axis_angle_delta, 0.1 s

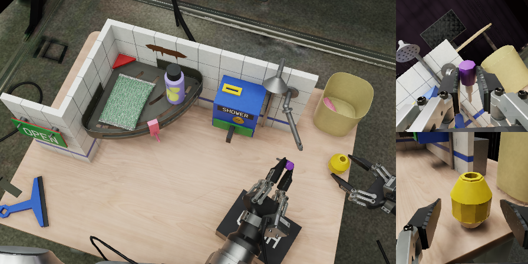R 539 -139 34, 43 89 -16, 90 -43 0, 69. L 429 5 195, 97 -21 12, -10 -82 -57, 18. Camera 83 78 994, 41 14 -90, 32 -95 0

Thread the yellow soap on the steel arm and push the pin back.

right position: 0.4 0.7 -0.3; rotation: -0.98 0.03 -0.22 0.4; gripper: 7.0
left position: 0.0 0.0 0.0; rotation: -0.44 0.90 -0.09 0.1; gripper: 0.0
